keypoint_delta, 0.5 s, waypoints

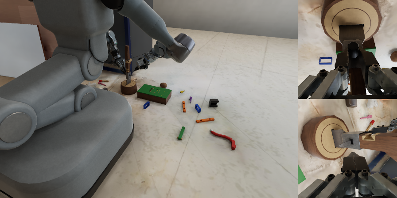R -104 558 1222, -63 69 35, -53 -71 45, 0. L -183 601 1264, 43 86 -27, 52 1 85, 15. Camera 755, 0 56 83, 100 0 0

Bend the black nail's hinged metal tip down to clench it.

R487514498507502506504503502 L502499498493500487508500512
